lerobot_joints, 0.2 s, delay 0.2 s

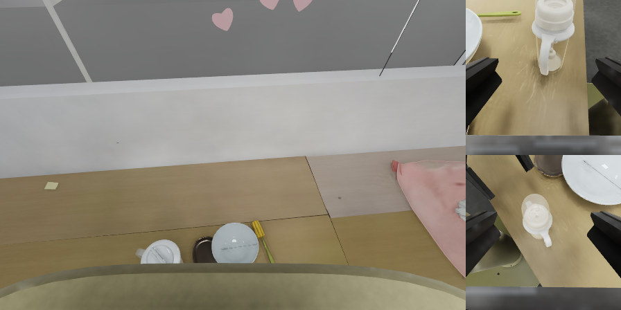R joints -103 62 44 -111 19 46 -16, 248 -103 194, 28 51 -81, 88 -48 0, 77. L joints -76 -79 156 -63 26 -7 -13, 246 18 98, 20 -79 -58, -97 -24 0, 78. Torso joints 433. Base. Camera 117 -1 1032, 66 0 -75, 0 -100 0
{"right_j1.pos": -103.0, "right_j2.pos": 61.6, "right_j3.pos": 44.3, "right_j4.pos": -110.5, "right_j5.pos": 19.0, "right_j6.pos": 46.4, "right_j7.pos": -15.9, "right_grip.pos": 99, "left_j1.pos": -75.9, "left_j2.pos": -78.8, "left_j3.pos": 155.7, "left_j4.pos": -62.6, "left_j5.pos": 25.7, "left_j6.pos": -7.4, "left_j7.pos": -13.1, "left_grip.pos": 100, "t1.pos": 433.0, "forward.pos": 0.0, "left.pos": 0.0, "turn_left.pos": 0.0}

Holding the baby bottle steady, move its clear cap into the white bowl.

{"right_j1.pos": -103.5, "right_j2.pos": 62.8, "right_j3.pos": 44.2, "right_j4.pos": -108.3, "right_j5.pos": 17.7, "right_j6.pos": 44.5, "right_j7.pos": -16.4, "right_grip.pos": 85, "left_j1.pos": -76.3, "left_j2.pos": -81.7, "left_j3.pos": 155.1, "left_j4.pos": -59.2, "left_j5.pos": 25.7, "left_j6.pos": -7.9, "left_j7.pos": -12.0, "left_grip.pos": 100, "t1.pos": 433.0, "forward.pos": 0.0, "left.pos": 0.0, "turn_left.pos": 0.0}
